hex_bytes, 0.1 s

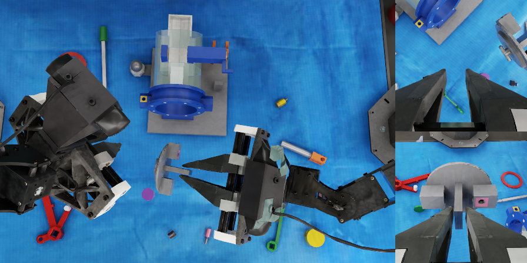R 2 545 57, -90 38 23, 19 -13 97, 7. L -102 501 93, 40 85 34, 67 -2 -74, 12. Camera 809, 2 98 21, 100 -2 0

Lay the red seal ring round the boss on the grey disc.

8498038428B481679DFFF7C67707E97A08038A4D07
